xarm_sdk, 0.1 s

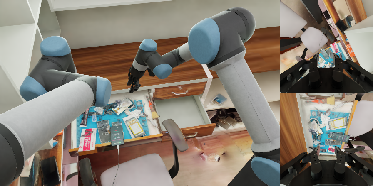R 672 -54 488, 9 31 -95, -99 15 -4, 46. L 447 244 734, 0 -1 -100, 69 73 0, 42. Camera -119 229 1431, 59 -25 -77, -39 -92 0
right.set_servo_cartesian([671.7, -53.8, 488.3, -177.7, 18.9, -98.1])
right.set_gripper_position(456)
left.set_servo_cartesian([446.6, 243.5, 734.4, -179.7, 0.2, 136.6])
left.set_gripper_position(419)

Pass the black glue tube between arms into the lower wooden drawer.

right.set_servo_cartesian([682.1, -36.2, 501.8, -180.0, 19.7, -98.3])
right.set_gripper_position(457)
left.set_servo_cartesian([446.7, 243.6, 734.1, -179.7, 0.2, 136.6])
left.set_gripper_position(421)
